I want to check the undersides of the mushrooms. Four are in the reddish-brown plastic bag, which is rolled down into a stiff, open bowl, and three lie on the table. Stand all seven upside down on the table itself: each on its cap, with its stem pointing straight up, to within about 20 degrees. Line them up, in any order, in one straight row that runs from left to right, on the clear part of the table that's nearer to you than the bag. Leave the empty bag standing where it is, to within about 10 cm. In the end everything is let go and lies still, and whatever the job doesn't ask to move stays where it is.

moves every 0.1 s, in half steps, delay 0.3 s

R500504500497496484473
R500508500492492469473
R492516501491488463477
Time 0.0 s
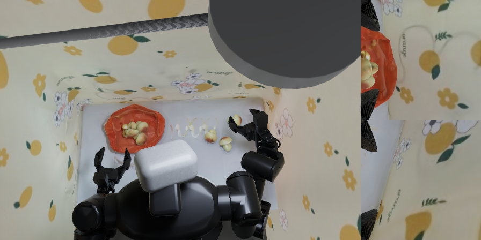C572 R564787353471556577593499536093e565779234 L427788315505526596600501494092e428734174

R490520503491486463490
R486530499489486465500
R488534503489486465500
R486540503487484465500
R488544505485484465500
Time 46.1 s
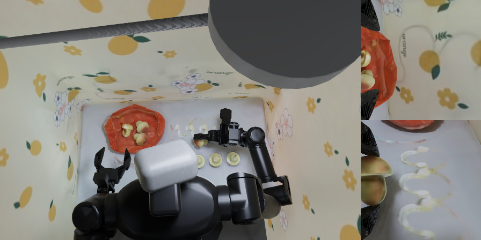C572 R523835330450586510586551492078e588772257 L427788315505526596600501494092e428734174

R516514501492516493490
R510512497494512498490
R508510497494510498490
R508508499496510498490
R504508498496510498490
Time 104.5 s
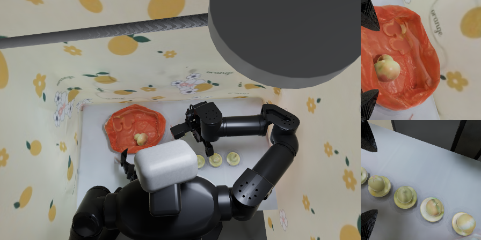C572 R525803309511590457457543579092e590729312 L445821319494548587596528491093e409758193

L480504531478510478500
L479504533480508478500
L479508533478508478500
L484512531475508480500
L482512531477506482500
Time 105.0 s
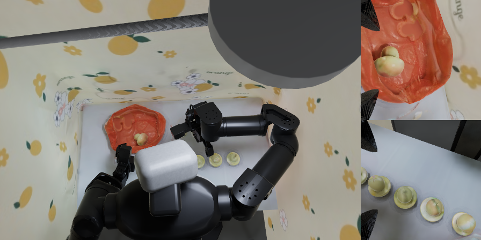C572 R525803309511590457457543579092e590729312 L443825324516567572597502476093e406763201

L488504525489502489500
L489506519488500493500
L503512508483504489500
L496508520485504489500
L495504514491502491500
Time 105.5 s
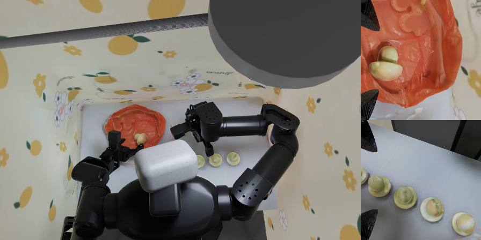C572 R525803309511590457457543579092e590729312 L441828328532576556594481472093e405772216

L495506512489502491500
L501512508483506491500
L497508514486504493500e476500552
L497502512e478494524
L492504503
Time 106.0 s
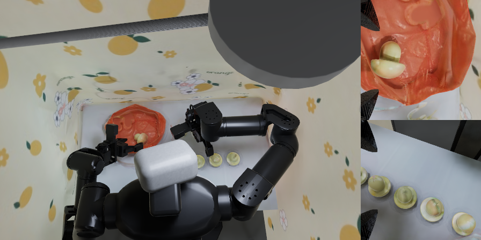C572 R525803309511590457457543579092e590729312 L442831329543579544590467472093e404776227

hold
hold
hold
hold
hold
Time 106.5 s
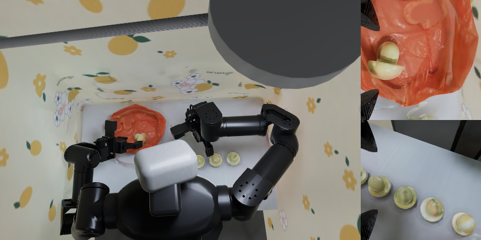C572 R525803309511590457457543579092e590729312 L442832331545580540589463473093e401776233

hold
L511518511
L524538522502500502500
L529548518
L529544514e493500516
L519530511500502500470e487496513
L506520504498502502470
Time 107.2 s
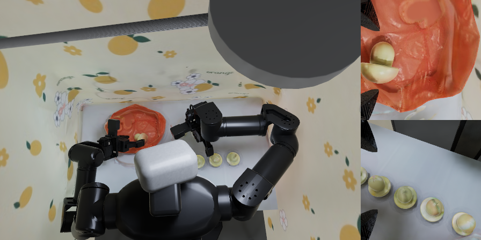C572 R525803309511590457457543579092e590729312 L445836334544580541589465472093e402776235

L502508500500500500475
L500502500500500500486
L494486496498500500486
L488470495498500500486e482490505
L478440504e475488506
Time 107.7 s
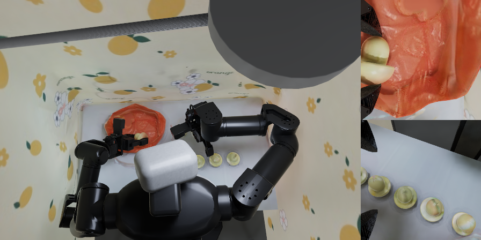C572 R525803309511590457457543579092e590729312 L448841336544580541589465472077e400776237

L464424503
L473446508
L489480509
hold
hold
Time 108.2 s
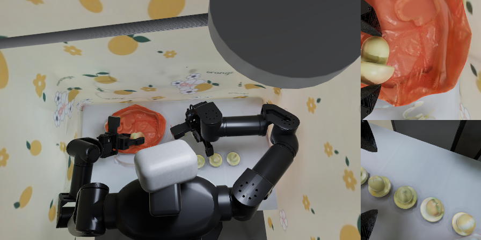C572 R525803309511590457457543579092e590729312 L444830335545580540589465472077e398775239

hold
L499492490490488499490
L495486484480478496490
L494482479479472492490
L477492464474468496490
L480498444474468496490
L479506432472468498490e447466434
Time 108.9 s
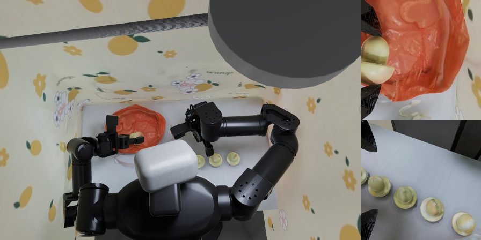C572 R525803309511590457457543579092e590729312 L444826333542583538591462483077e402777240

L480514426474472500490e445460428
L482514424478476502490
L487518427480476500490
L485520433482474499490
L487526437482472499490e503476436
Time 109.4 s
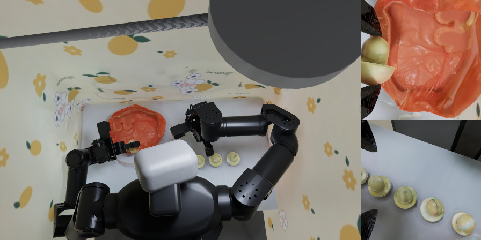C572 R525803309511590457457543579092e590729312 L439826319534589530590460517077e397773230

L486530441482472501490e500474444
L491522461488486501490
L494524471490486501490
L494530477490482501490
L498530476488484501490e504492480
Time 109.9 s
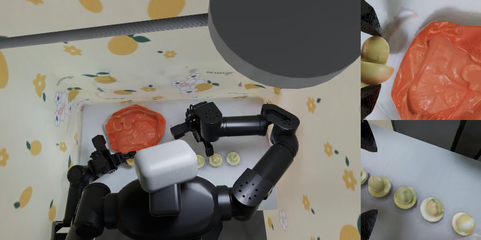C572 R525803309511590457457543579092e590729312 L435832304528593523583464543077e398768215

L497522484492488501490e489488489
L497520486494492502490
L499518490494492500490
L499518492494492500490
L498518494496494502490
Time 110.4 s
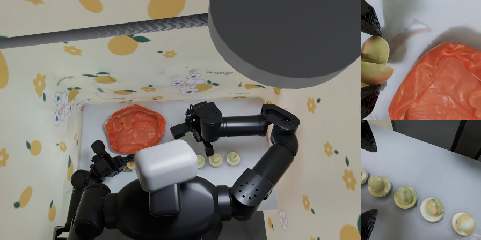C572 R525803309511590457457543579092e590729312 L434837299525595519577469556077e400767211

L500512496e488494499
L500512496496494500490e484492501
L498516496496494502490
L500514496
L500508498498498500516
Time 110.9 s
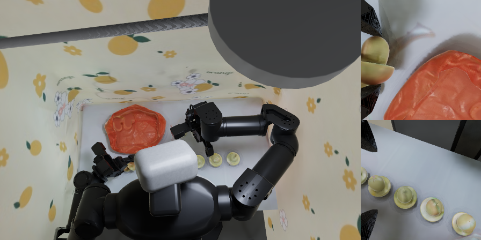C572 R525803309511590457457543579092e590729312 L434841298523596517574471561077e400767210

L500504500500498500516
L500502500500500500513e488494501
L500502500500500498506e488494503
hold
hold
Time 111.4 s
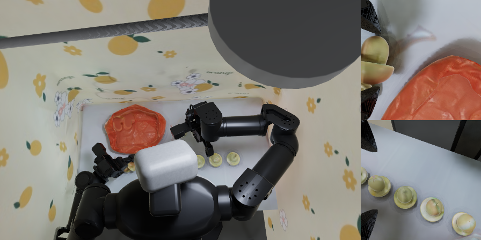C572 R525803309511590457457543579092e590729312 L434843298522596516573473563088e400767210

hold
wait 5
L506474496
L511450493
L514436495
L513438493500498500500e473476492
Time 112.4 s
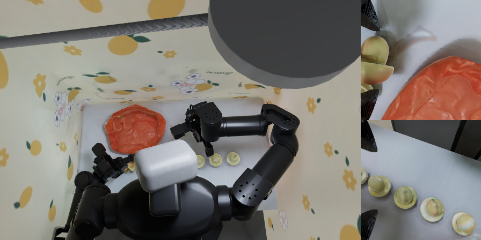C572 R525803309511590457457543579092e590729312 L434842298523596516572472563092e398766210

L506460496500484496500e482472479
L500484494501474492500
L496496494501466486473
L492498493501464486473
L489498491499466486478e523478458
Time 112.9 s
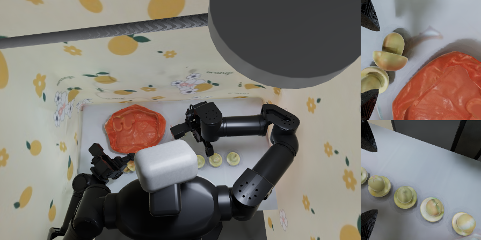C572 R525803309511590457457543579092e590729312 L436830296524595518566470569092e396762206

L489496491499466486491e519476461
L485500489499468486500
L487500489499466484500
L483502489497466484500
L483502487497466484500
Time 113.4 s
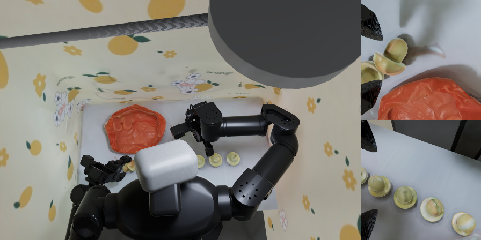C572 R525803309511590457457543579092e590729312 L434830295530592526538463585066e404757195

L481504487497468484500e512474475
L483506487495468482500e502472478
L483508487493470481500
L485506489495468482500
L485506491495468482500e503478484
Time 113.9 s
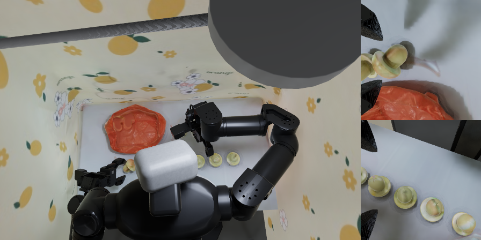C572 R525803309511590457457543579092e590729312 L430830293535587535504461592066e411753188

L487506491496468480500e491474485
L491508489493472481500
L491508491494472479500
L494506496496472478500e496488494
L492508497494470479500e486484493
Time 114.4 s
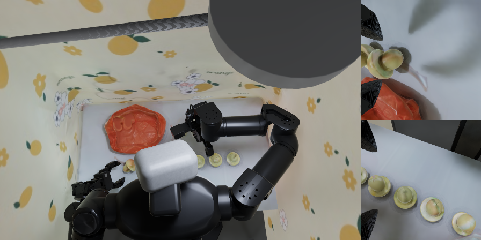C572 R525803309511590457457543579092e590729312 L427831290540582542471467590066e413748184

L500508494492474479500
L504504500494474477500
L502504502497484486500
Le492496499
Le486494501
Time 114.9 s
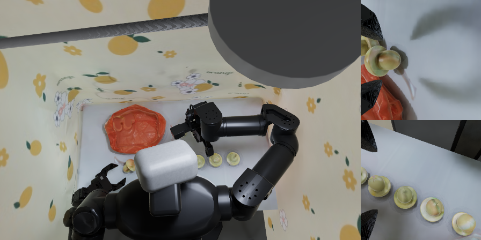C572 R525803309511590457457543579092e590729312 L426832290544576549444481580066e414746182

hold
hold
hold
hold
hold
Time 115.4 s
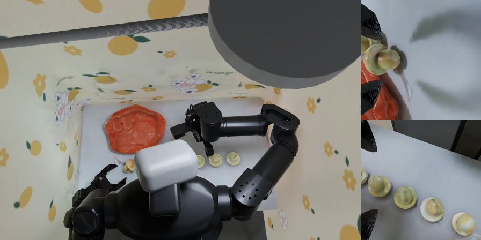C572 R525803309511590457457543579092e590729312 L426833290545574550439484578066e414747183

hold
L511516509
L521536520502498496500
L526542524502498496492
L522540524500500500492e482526525
L515522517500500500494e477512516
L508512507500502500465
L506510504500502500467
L502508504500500500475
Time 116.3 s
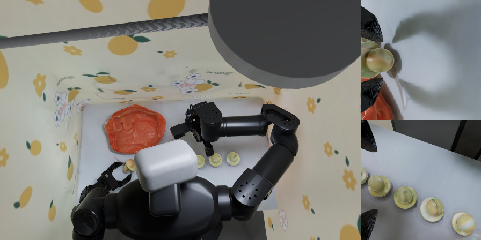C572 R525803309511590457457543579092e590729312 L431840295545573552438484577060e414752186

L500504502500500500486
L498494496498500500486
L499484492498500500486
L499468490
L499458486
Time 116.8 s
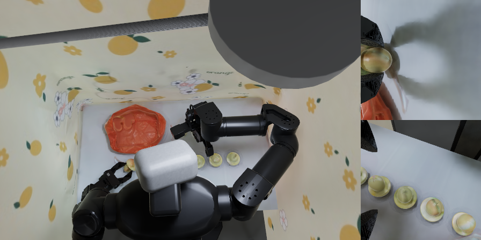C572 R525803309511590457457543579092e590729312 L432842295546573551439484577041e412752187

L499472490
L498492496e492488495
Le492494499
hold
hold
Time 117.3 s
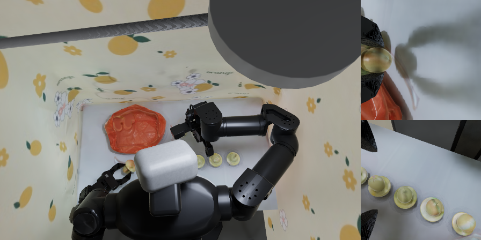C572 R525803309511590457457543579092e590729312 L432835293546573551438485577041e413748184

hold
L498500500511506511490
L498498500520514522490
L502502494520516524490
L502502496522516524490
L502502496520516526490e476474494
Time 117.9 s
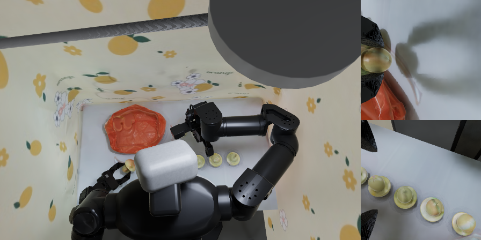C572 R525803309511590457457543579092e590729312 L431834294543572554442476578041e411747183

L500502496518514525490e476476496
L504498498518516525490
L506498498520516528490
L506496500520514528490
L506496500518514525490
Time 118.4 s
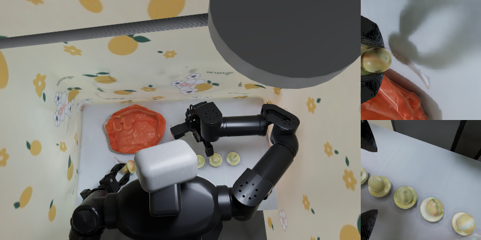C572 R525803309511590457457543579092e590729312 L431834294533570563462449577041e409741182

L504496502516514527490
L504496502516514529490
L506494504516512529490e500492496
L504496502516512529490e498492498
L508494503516514529490
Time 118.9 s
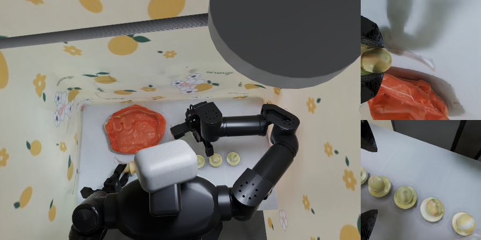C572 R525803309511590457457543579092e590729312 L431833295524567571490429570041e410739180

L506496502514512529490
L504498502512510529490
L504498502512510531490
L504498502512510531490e504504500
L504500502512510531490e500506502
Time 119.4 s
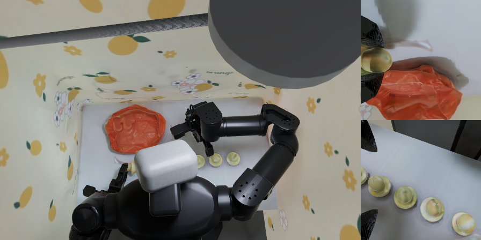C572 R525803309511590457457543579092e590729312 L431832296514561578520421558041e412738179

L508500503512510533490
L506500502510510533490
L506500504508508531490e506514504
L502502504508508533490e501516508
L506504502507510535490
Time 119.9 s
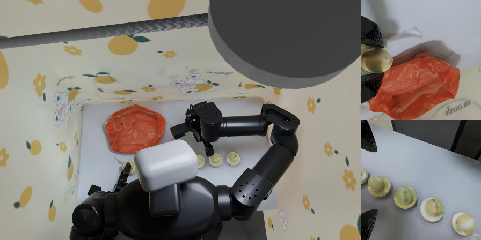C572 R525803309511590457457543579092e590729312 L432831297504555583550427546041e415740178

L504504502507508535490
L502504502505506535490
L500506502505504535490e497522514
L500506502505504535490e489526517
L508506503503508534490
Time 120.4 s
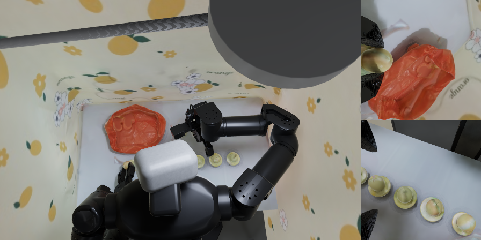C572 R525803309511590457457543579092e590729312 L432830299494548588574444536041e419743179

L504506500501506534490
L500506502503504536490
L500508502501504536490e493526519
L500510500501502536490e482528523
L504506504501506536490
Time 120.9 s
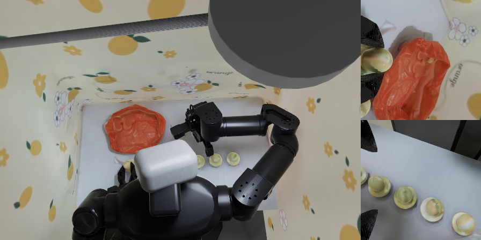C572 R525803309511590457457543579092e590729312 L432830299483540590591471530041e421749182

L504510500499504536490
L500508500500500520524
L498508500500498504524e473512516
L498502502500500500519e467508514
L504500504500504500508
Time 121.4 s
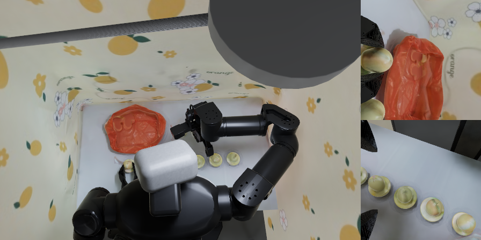C572 R525803309511590457457543579092e590729312 L432831299474532591596500527042e421754186

hold
hold
hold
hold
L502478494
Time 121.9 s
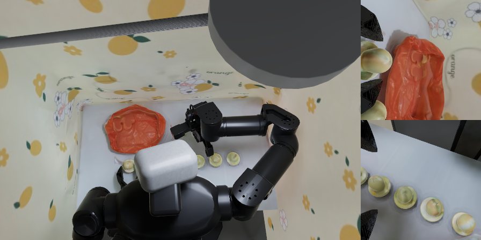C572 R525803309511590457457543579092e590729312 L432832300473532591596501528063e418755187

L505454488
L505440486504502498500
L503438486506504496500e467464485
L503440484511506493500e465466489
L507438483515508489500
L505446480517508487529
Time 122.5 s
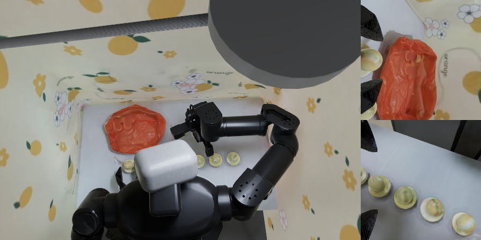C572 R525803309511590457457543579092e590729312 L432823298474531592596500527063e416749184

L505448482517510487529
L503474486509506493522
L500496494502502498509
hold
hold
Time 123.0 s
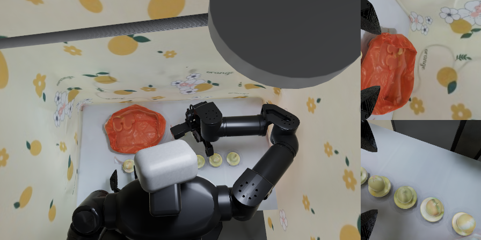C572 R525803309511590457457543579092e590729312 L433808294483520596597488520087e409743182

hold
hold
hold
hold
hold
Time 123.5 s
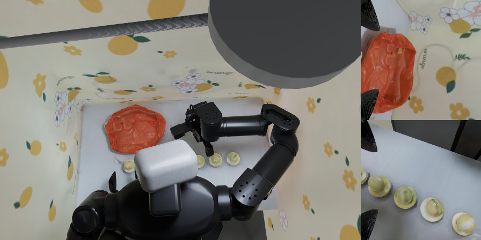C572 R525803309511590457457543579092e590729312 L433808294483519597597487519093e408742182

hold
hold
hold
hold
hold
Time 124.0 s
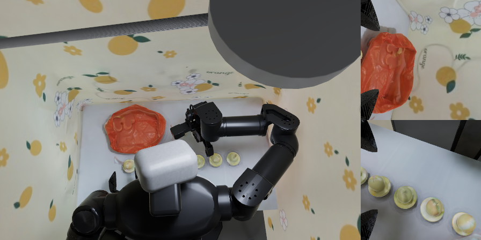C572 R525803309511590457457543579092e590729312 L434808294483519597597487519093e408742182

hold
hold
hold
hold
hold
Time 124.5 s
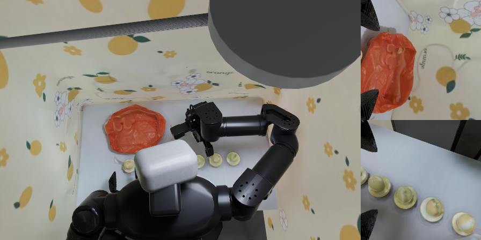C572 R525803309511590457457543579092e590729312 L434808294483519597597487519093e408742182

done
